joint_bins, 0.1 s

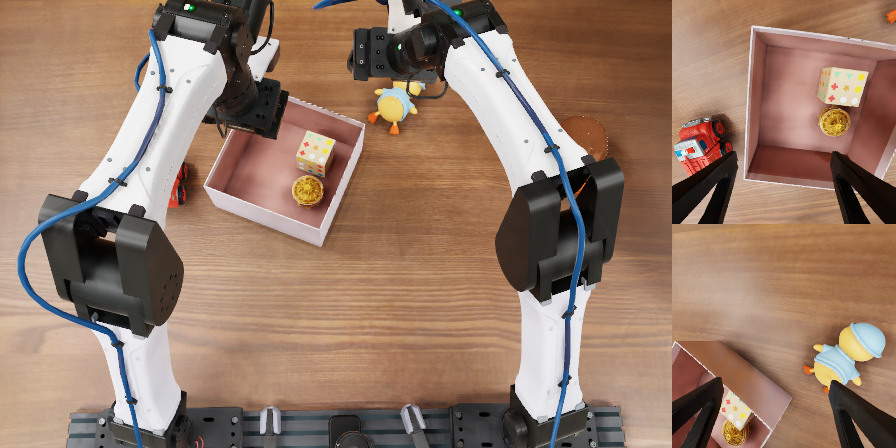R joints 18 128 118 -50 -12 16, 517 -50 153, 39 34 -86, 14 -94 -31, 77. L joints -16 119 113 -77 -1 -1, 414 135 167, 12 -3 -99, -25 -97 0, 70. Camera 29 25 884, 31 -1 -95, -1 -100 1

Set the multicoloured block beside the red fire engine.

127 130 131 126 131 137 208 122 133 136 127 128 127 182
